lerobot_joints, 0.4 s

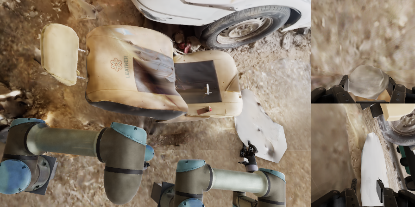R joints 5 7 72 -172 -22 21, 438 -889 20, 93 7 -36, 36 -28 89, 37. L joints 7 -31 118 -175 -90 -107, 187 -125 105, -1 4 -100, -41 91 4, 67. Camera 145 37 1481, 26 -14 -95, 22 -95 20
{"right_j1.pos": 5.5, "right_j2.pos": 6.6, "right_j3.pos": 72.3, "right_j4.pos": -171.7, "right_j5.pos": -21.5, "right_j6.pos": 21.5, "right_grip.pos": 43, "left_j1.pos": 6.8, "left_j2.pos": -31.1, "left_j3.pos": 117.8, "left_j4.pos": -175.2, "left_j5.pos": -90.3, "left_j6.pos": -106.6, "left_grip.pos": 77}

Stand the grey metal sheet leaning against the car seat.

{"right_j1.pos": 6.0, "right_j2.pos": 7.1, "right_j3.pos": 71.5, "right_j4.pos": -173.0, "right_j5.pos": -21.5, "right_j6.pos": 23.0, "right_grip.pos": 0, "left_j1.pos": 6.8, "left_j2.pos": -31.1, "left_j3.pos": 117.8, "left_j4.pos": -175.2, "left_j5.pos": -90.3, "left_j6.pos": -106.6, "left_grip.pos": 57}
